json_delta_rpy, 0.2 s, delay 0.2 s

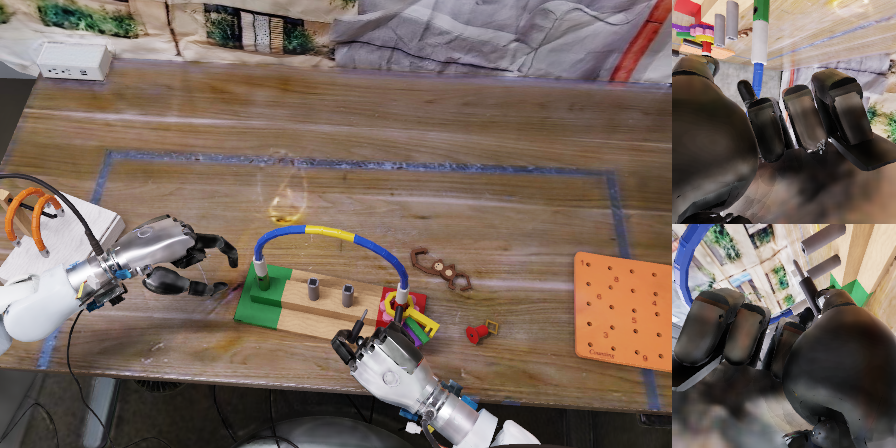R 370 -29 131, 69 42 -58, -22 -65 -73, 10, tips 3 -151 240, 1 -170 240, 9 -146 145, 33 -145 138, 48 -147 128. L 441 172 180, -1 -73 -68, 87 -34 35, 26, tips -36 151 231, -36 185 230, -13 155 133, 7 158 128, 24 168 121. Camera -8 -32 1105, 51 4 -86, 8 -100 0

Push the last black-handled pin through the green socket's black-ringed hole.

{"right": {"position": {"x": 5.4, "y": 26.6, "z": -7.4}, "rotation": {"roll": 1.0, "pitch": -0.4, "yaw": 1.1}, "grip": 0.00}, "left": {"position": {"x": 11.5, "y": 6.1, "z": -1.5}, "rotation": {"roll": -0.9, "pitch": 4.6, "yaw": 2.2}, "grip": 0.31}}
